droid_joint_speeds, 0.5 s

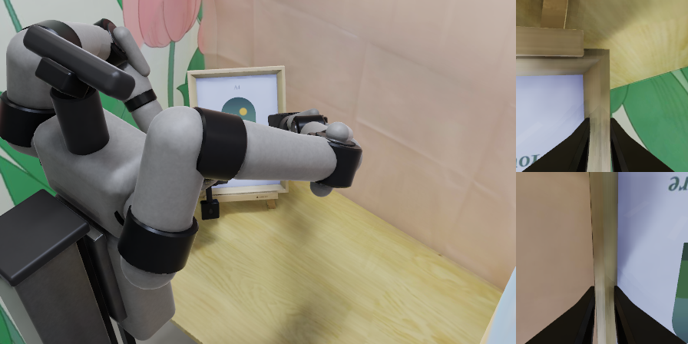R joints -61 18 -82 -71 -108 -8 0, 542 77 208, 51 62 -60, -75 66 4, 15. L joints -65 23 -118 -100 -50 67 -78, 354 190 114, 32 62 -72, -82 56 11, 16. Camera -323 -573 1097, 55 46 -69, 65 -76 0

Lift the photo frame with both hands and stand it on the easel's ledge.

[-0.01, -0.01, 0.00, 0.01, 0.01, -0.02, 0.01, 0.60, 0.00, 0.03, 0.02, -0.01, 0.01, -0.03, 0.03, 0.66]
